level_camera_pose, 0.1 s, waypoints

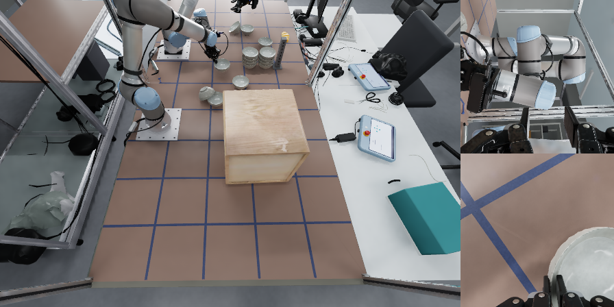R -92 918 1258, 26 95 -14, 84 -30 -46, 9. L 26 655 1465, -59 -5 -81, 3 -100 4, 39. Camera 997, 1 88 48, 100 -2 0
R477729565526595486584470454009 L507664616441495419503400504039

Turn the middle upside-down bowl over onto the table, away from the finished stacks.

R477732564526595486584470454000 L507664616441495419503400504040
